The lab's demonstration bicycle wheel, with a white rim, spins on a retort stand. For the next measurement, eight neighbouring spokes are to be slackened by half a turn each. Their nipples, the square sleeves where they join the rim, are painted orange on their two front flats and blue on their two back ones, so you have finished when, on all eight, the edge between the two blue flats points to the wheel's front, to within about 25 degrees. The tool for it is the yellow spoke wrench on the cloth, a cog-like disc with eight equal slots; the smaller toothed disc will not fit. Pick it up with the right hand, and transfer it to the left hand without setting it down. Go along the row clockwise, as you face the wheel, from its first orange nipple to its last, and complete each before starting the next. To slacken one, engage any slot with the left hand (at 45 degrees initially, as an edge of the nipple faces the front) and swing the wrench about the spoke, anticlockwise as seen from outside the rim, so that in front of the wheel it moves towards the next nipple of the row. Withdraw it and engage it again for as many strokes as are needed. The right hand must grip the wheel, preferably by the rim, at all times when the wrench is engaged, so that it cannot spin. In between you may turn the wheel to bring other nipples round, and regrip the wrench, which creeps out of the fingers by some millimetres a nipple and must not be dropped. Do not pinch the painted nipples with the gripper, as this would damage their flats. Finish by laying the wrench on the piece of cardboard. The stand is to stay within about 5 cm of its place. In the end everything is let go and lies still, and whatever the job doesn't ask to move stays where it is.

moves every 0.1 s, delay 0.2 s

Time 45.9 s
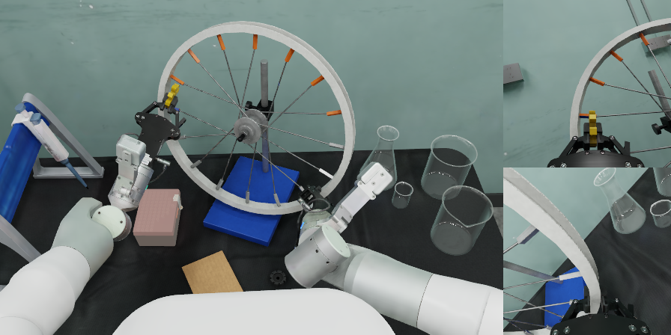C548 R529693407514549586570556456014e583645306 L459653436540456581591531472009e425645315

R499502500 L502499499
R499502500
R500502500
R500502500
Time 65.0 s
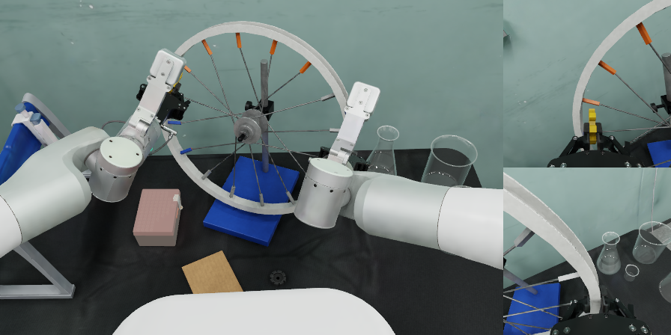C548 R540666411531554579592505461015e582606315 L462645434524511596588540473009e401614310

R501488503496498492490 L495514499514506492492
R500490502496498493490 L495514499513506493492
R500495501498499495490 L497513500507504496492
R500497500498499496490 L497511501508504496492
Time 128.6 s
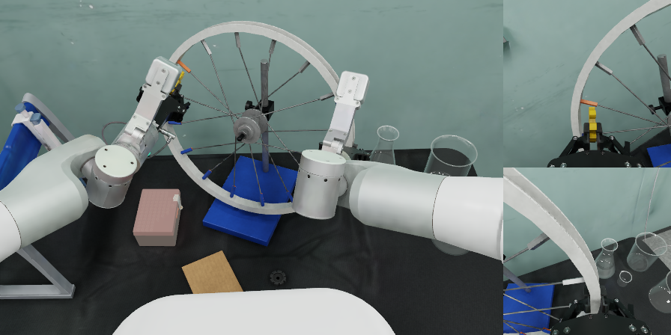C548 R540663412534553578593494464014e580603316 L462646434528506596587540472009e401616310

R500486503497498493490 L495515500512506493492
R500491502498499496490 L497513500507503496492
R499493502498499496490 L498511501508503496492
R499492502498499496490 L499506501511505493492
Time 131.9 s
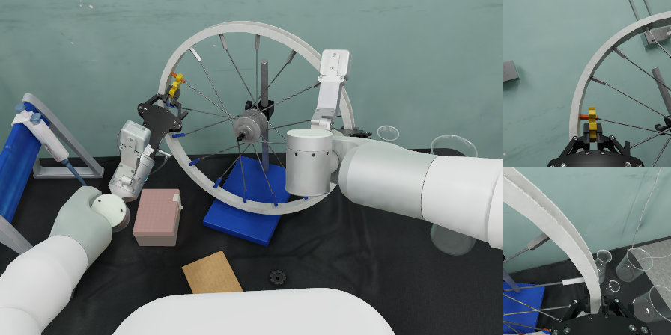C548 R540656414537553576593481468014e576598316 L461651440541465584589534471009e420638316

L501495497484493510492e464470490
L501495496484493509492
L502495497484493509492
L502495497484494509492
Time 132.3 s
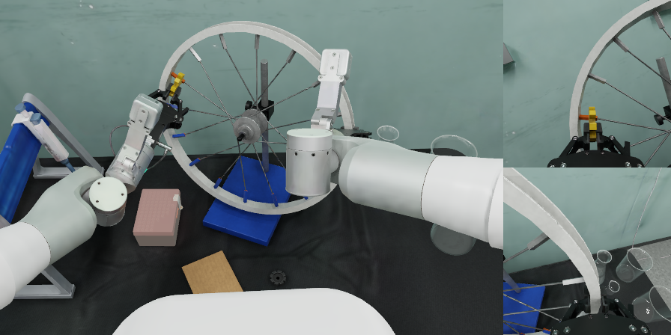C548 R540656414537553576593481468014e576598316 L461650439534490593588538472009e407626313

L502495498485494510492
L502495498485493510492
L503495499485493510492
L503495499484493509492
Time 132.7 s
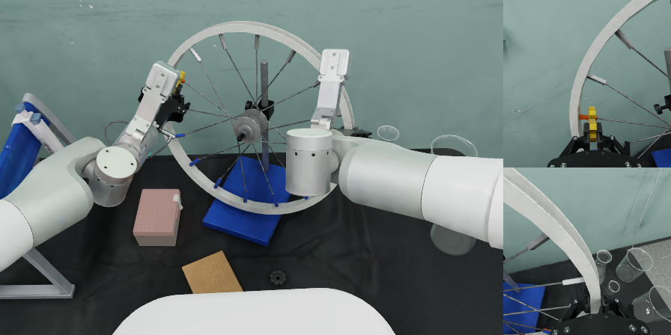C548 R540656414537553576593481468014e576598316 L462649439524516596586542471009e404616313

L503495500484493509492
L503495501485493510492
L503495502485493510492
L503496502484493510492
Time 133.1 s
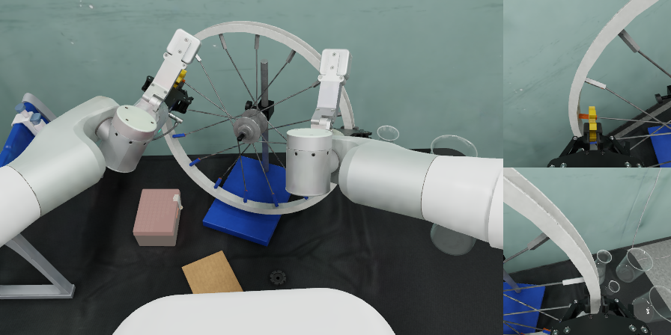C548 R540656414537553576593481468014e576598316 L462647439511540591584546470009e410608316

L503496502484493509492
L504496502485493509492
L504497503485493510492
L503497503484493510492
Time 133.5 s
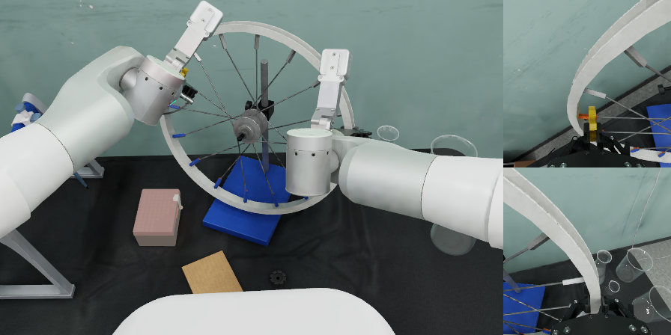C548 R540656414537553576593481468014e576598316 L463646440494563577581549467009e427601322

L502497502489494507492
L501497502495496505492
L500498502496498504492
L500498502496498503492
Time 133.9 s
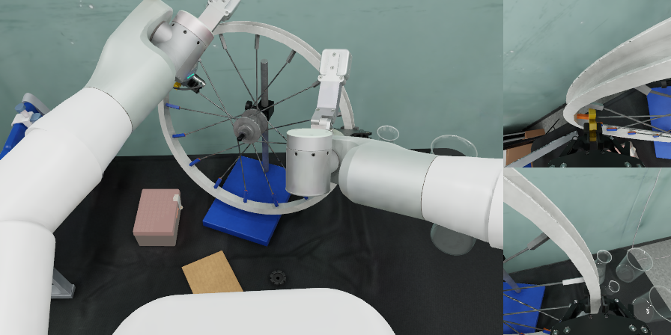C548 R540656414537553576593481468014e576598316 L464646440484573567579550465009e443598324

L499497501500499501492
L499497500504500500492
L499498499504502498492
L499497499504502498492
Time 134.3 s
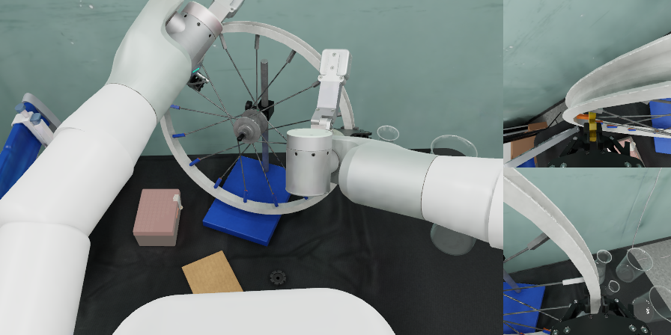C548 R540656414537553576593481468014e576598316 L465646440482573566579551465009e447598324

L499496497508504495492e458490495
L499494494512506493492e443491491
L496493491515508492492
L498495489516508491492
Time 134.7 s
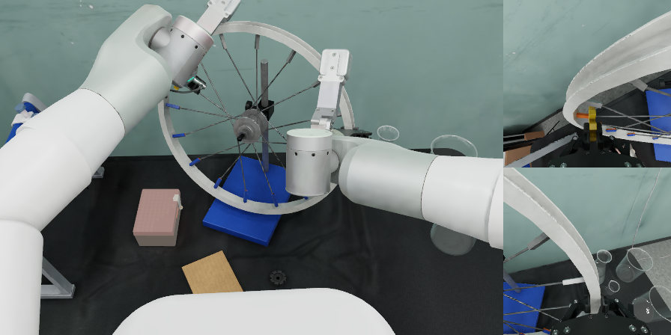C548 R540656414537553576593481468014e576598316 L464645439489566574580550467009e433597322

L496500490515508491492
L496504491515508491492
L494506493515507491492
L494509494514507491492
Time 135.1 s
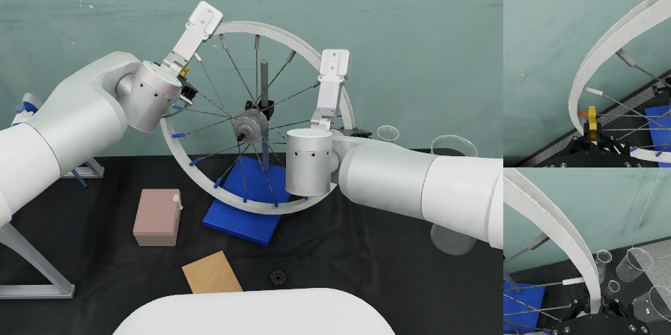C548 R540656414537553576593481468014e576598316 L464643436506547588582548469009e413600317

L494510495514507491492
L494511496514506491492
L494512496514506492492
L494512497514507492492
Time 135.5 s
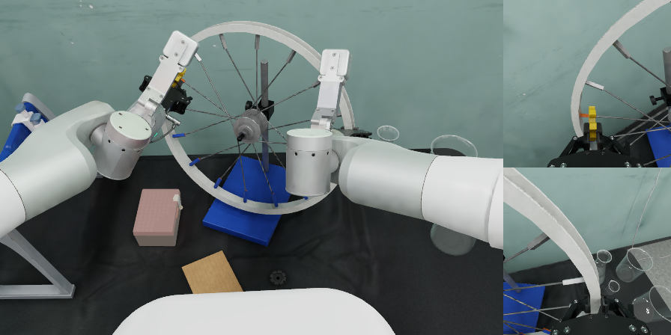C548 R540656414537553576593481468014e576598316 L462644434519525595585544471009e403607312

L493513498514507491492
L492513499513506491492
L493514499513506492492
L495512500514507492492
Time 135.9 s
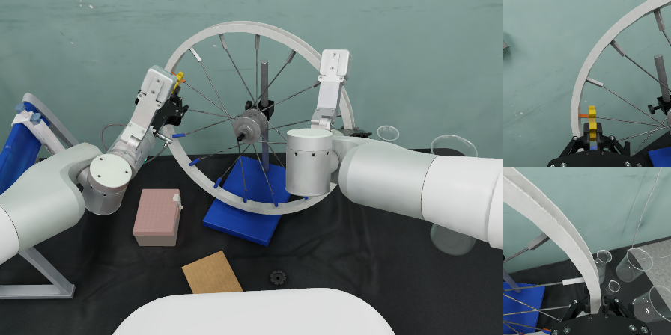C548 R540656414537553576593481468014e576598316 L461647434531502595587540471009e401616310

L497513500514507492492
L496512501514506492492
L498508501509504495492
L498507502508503496492
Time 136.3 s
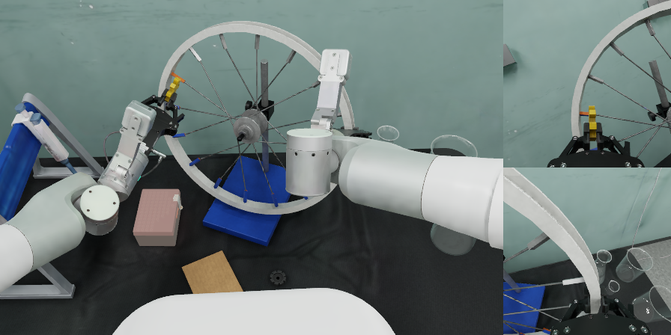C548 R540656414537553576593481468014e576598316 L459651434539477589588536470009e406628312

L500503502511505494492
L499507502509504494492
L499506503507503495492
L500502505508503495492
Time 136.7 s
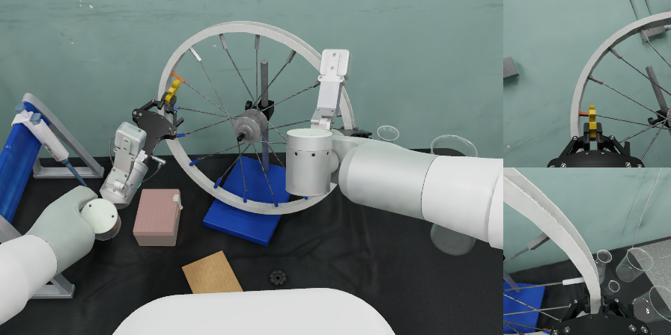C548 R540656414537553576593481468014e576598316 L459653435542465584589534470009e414636314

L500502503506502497492
L500502500
L499499499
L500497499
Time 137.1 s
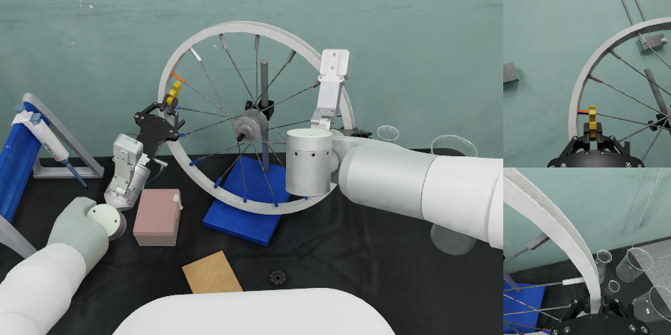C548 R540656414537553576593481468014e576598316 L459654436543458580589533469009e424644316

L500497499
L500497499
L500498499
hold
hold
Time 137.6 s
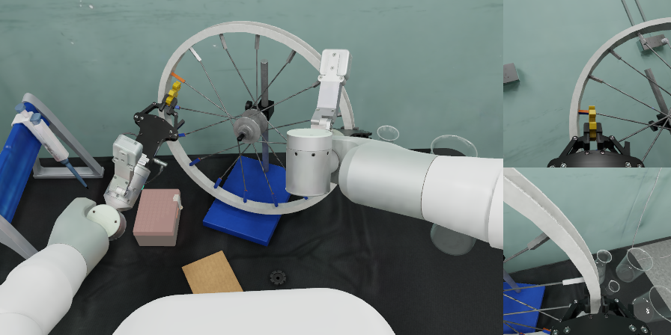C548 R540656414537553576593481468014e576598316 L459654436543457580589533469009e425644316

hold
L501499502
L502499505500499500492
L502498507
L503499507
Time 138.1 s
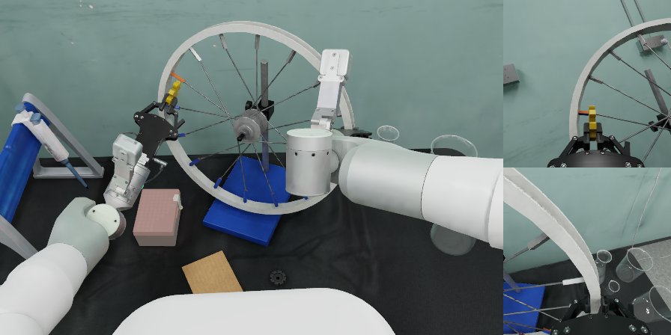C548 R540656414537553576593481468014e576598316 L459653437543457579589533470009e426644316

L502500507498499500492
L504499506496498501492
L503497503494497503492e467482499
L502497499492497505492
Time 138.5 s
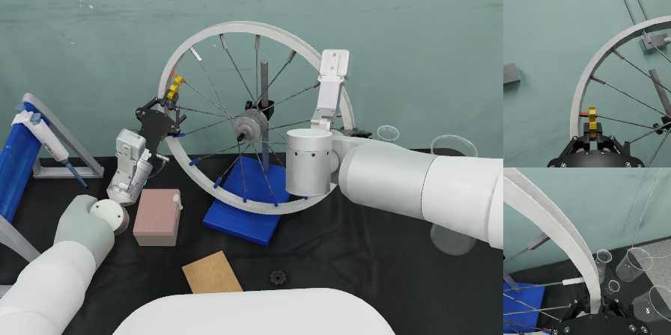C548 R540656413537553576593481468014e576598316 L460653439541459581590532471009e426642316

L502496499487495506492
L502495499484494509492
L503494498484493510492
L503494498484493510492
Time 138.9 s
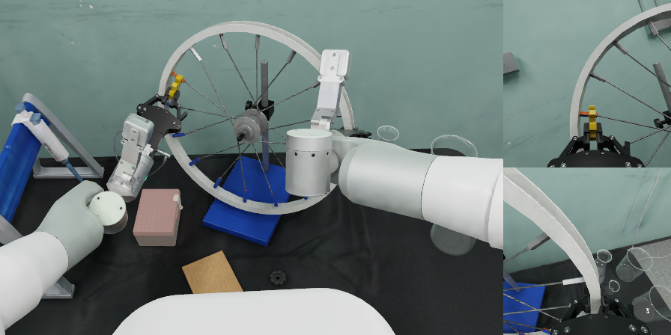C548 R540656413537553576593481468014e576598316 L460652439538476590589535472009e412632314

L503494498484493509492
L503494498484493509492
L503494498484493510492
L503494499484493510492
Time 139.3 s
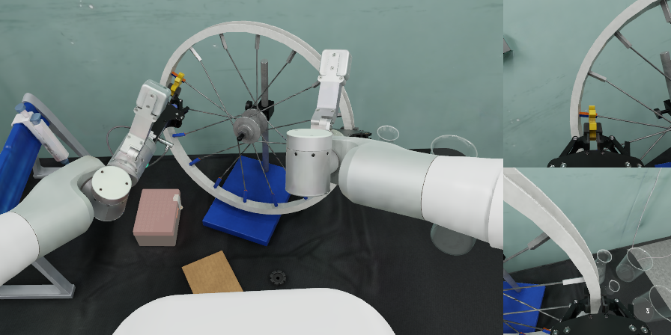C548 R540656413537553576593481468014e576598316 L461650439529502596588539473009e404620313

L503494499484493509492
L503495500484493509492
L504495500484493510492
L504495501484493510492
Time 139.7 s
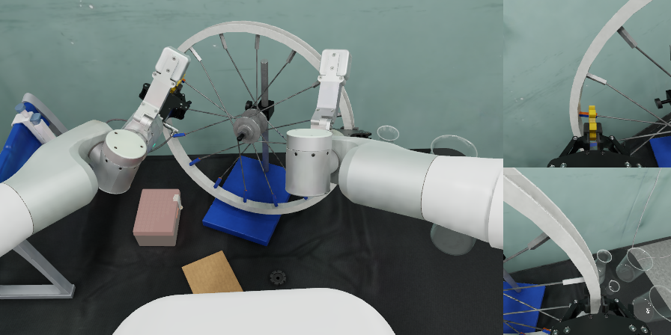C548 R540656413537553576593481468014e576598316 L462648438517528594586543472009e406610314

L504495501484493510492
L504496502484493510492
L504496502483493510492
L504497503483492509492
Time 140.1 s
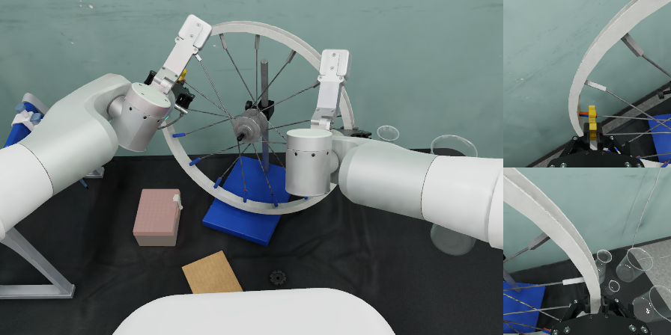C548 R540656413537553576593481468014e576598316 L463646439501554584582548469009e419602319

L504497503484492510492
L504498503484493510492
L503498502489495507492
L501498501494496504492
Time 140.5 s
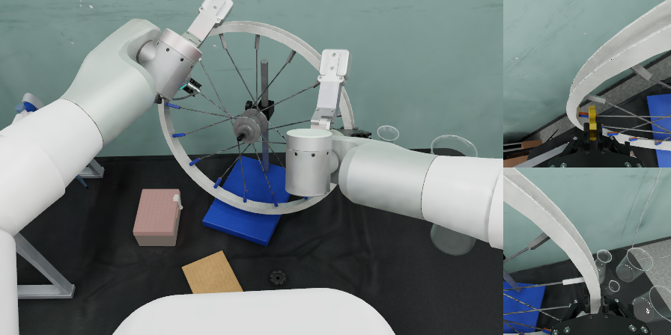C548 R540656413537553576593481468014e576598316 L464646440487570570580549466009e435598323

L501498501496497503492
L501498501496497503492
L500499500499499502492
L500499499503500500492
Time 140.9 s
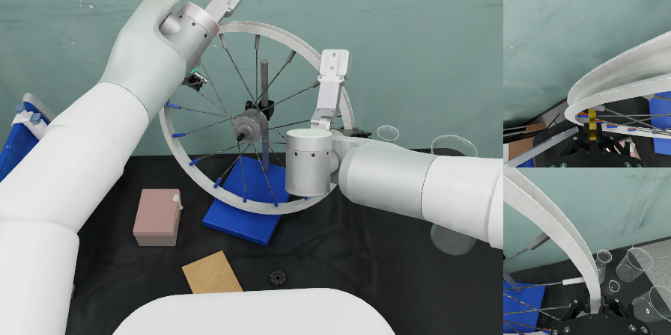C548 R540656413537553576593481468014e576598316 L464645440482575564579550465009e447598324

L500499498504502498492
L500499498504502497492
L500497494508504495492
L500496491511506493492e443490492
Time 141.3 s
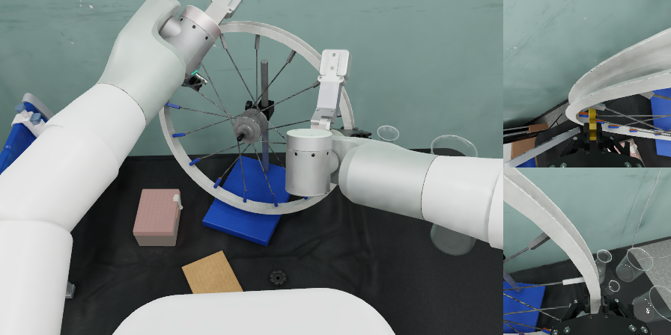C548 R540656413537553576593481468014e576598316 L464645440483571568579551467009e441597324

L500496489514508490492e440493487
L498496489515508492492
L496502476511509495492
L497506465508510498492
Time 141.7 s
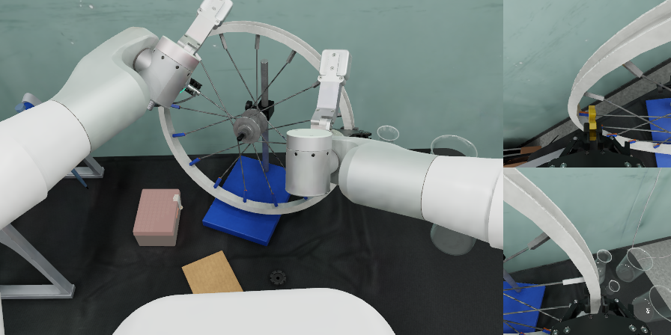C548 R540656413537553576593481468014e576598316 L464643436498556583582549469009e420596318

L499505475504507499492
R500499500500500499527 L499510477502507503492
R500499500500500499527 L500514473503510505492
R499499501500500500522 L500515477501508504492
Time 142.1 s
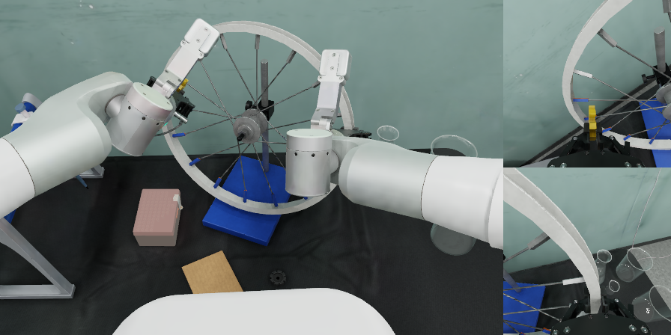C548 R540656413538553576593481468017e576598316 L464645427506550586578551464009e407597313

R493495495500499501506 L499517478500508505492
R490491489 L501518474501510507492
R491492491 L499517479500507505492
R490488486 L500518480499507506492
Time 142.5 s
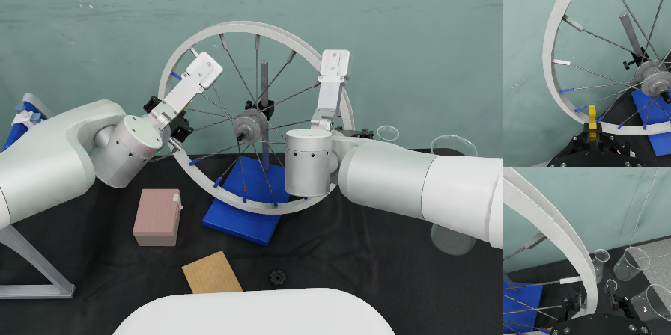C548 R539655411538553576592480467039e576597316 L465651417514549586568558455009e401597308

R486484478 L502520477500509508492
R487487485 L501517482499506505492
R488486485 L501518482499507505492
R486483478 L502520479500510508492
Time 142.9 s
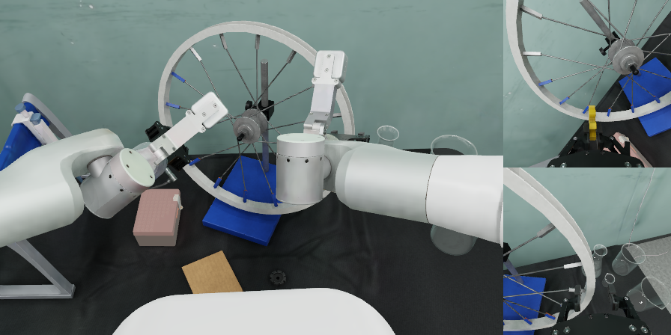C548 R536651405538553576592480467039e576592315 L465658409518552584559563448009e397597305

R484479480 L502529473499511510492
R487481485 L503528475499511509492
R493491492 L504529476499511509492
R496496497 L503528477499511509492
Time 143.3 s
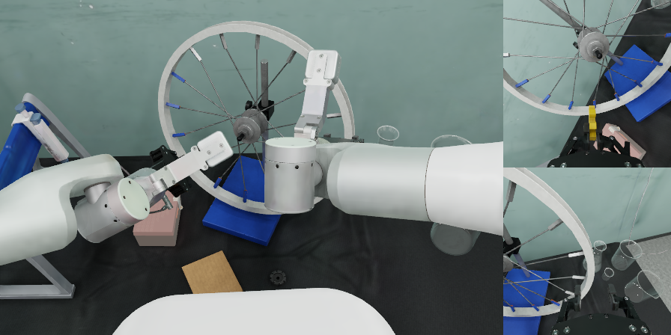C548 R532645397538553576592481467039e574583312 L467667400525554580542569441009e395597303

L504529477499511509492
L503529477500511509492
L505529477499512510492e497511500
L505531477498511510492e497513501
